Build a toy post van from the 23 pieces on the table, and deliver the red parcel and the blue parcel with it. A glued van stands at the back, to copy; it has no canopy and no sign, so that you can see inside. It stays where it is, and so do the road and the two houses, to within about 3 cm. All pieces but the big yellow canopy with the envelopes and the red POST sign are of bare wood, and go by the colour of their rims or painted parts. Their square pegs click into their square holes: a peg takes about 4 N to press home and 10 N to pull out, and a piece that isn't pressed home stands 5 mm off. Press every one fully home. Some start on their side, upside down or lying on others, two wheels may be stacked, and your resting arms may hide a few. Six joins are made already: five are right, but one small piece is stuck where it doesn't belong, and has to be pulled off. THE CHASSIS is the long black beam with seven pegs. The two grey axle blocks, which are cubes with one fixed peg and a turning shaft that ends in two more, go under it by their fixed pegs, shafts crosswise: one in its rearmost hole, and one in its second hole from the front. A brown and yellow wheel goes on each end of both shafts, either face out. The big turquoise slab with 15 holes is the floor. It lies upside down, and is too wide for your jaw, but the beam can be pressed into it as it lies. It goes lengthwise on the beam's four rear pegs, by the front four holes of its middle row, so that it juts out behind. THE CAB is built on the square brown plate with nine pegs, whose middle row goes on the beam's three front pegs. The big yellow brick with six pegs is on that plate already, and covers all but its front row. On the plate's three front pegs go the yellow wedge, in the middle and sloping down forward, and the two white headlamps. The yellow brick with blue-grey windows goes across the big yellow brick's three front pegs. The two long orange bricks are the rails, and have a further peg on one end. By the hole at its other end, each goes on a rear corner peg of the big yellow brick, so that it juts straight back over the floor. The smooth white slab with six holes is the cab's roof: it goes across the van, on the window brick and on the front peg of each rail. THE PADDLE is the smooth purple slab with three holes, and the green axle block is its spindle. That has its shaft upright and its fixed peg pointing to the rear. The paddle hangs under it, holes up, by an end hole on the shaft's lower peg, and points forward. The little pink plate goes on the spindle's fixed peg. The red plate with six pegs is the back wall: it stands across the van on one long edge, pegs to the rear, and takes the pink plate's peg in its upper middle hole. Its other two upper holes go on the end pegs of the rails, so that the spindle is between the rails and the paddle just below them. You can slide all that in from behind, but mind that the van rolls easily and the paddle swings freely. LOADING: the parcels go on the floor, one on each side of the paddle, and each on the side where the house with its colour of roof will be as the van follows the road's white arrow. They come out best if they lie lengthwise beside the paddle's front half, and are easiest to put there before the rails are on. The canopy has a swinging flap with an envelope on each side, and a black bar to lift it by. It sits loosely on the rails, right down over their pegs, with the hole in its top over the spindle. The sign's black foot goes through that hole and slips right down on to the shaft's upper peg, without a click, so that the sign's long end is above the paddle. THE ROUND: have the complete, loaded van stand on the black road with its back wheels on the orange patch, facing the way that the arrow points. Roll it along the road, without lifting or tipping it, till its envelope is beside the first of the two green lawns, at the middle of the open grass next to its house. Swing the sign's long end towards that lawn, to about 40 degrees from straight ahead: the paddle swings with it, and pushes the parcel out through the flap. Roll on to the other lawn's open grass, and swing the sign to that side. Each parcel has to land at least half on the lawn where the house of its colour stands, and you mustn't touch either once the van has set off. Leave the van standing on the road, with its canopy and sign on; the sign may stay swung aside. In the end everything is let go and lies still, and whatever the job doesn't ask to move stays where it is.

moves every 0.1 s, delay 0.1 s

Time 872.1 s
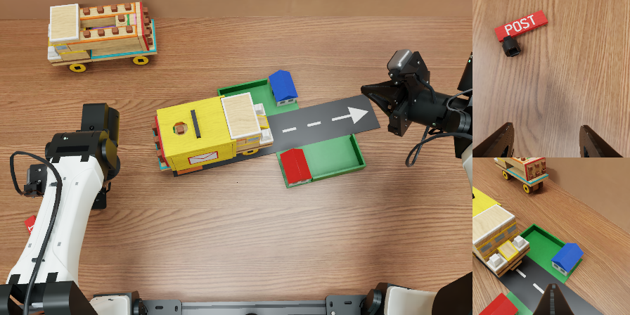C570 R560657339429544555561499579000 L418693297448585491476495597047

L460562462495467497500
L476551469495479497500
L488540476496487497500
L498525484497494497500
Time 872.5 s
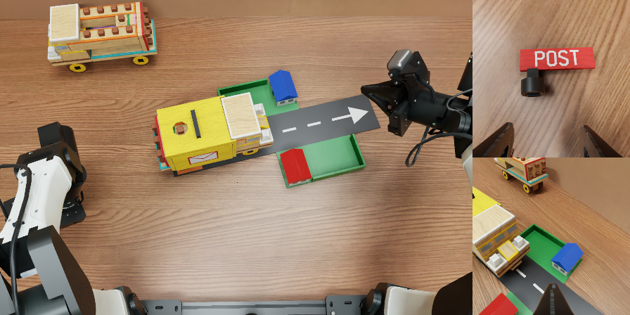C570 R560657339429544555561499579000 L406708289453585476450497587047

L503517487497497497500
L505513488497498497500
L505512489498498497500
L505512489498498497500
L505512489498498497500
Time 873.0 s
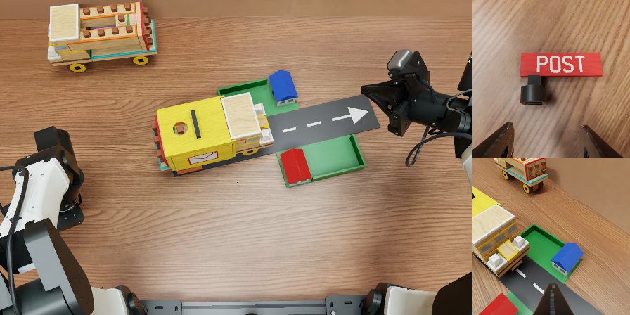C570 R560657339429544555561499579000 L405710288454585475449498586047

L505509492498498498500
L503506496
L502504498
L501502499
